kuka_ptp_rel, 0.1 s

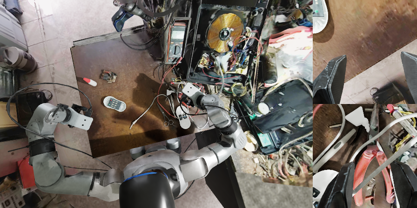R joints -15 -71 -12 -31 47 80 42, 249 -219 60, 39 34 -85, 63 -77 -2, 36. L joints -121 76 -127 28 -37 -41 -87, 272 241 102, -12 -13 -98, -80 60 2, 54. Camera 199 -59 705, 8 -3 -100, -26 -96 1

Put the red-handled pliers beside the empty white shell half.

R: PTP_REL {A1 -1.33, A2 -0.43, A3 1.90, A4 0.85, A5 -0.18, A6 -0.36, A7 0.28}
R: GRIP(35.8)
L: GRIP(54.4)
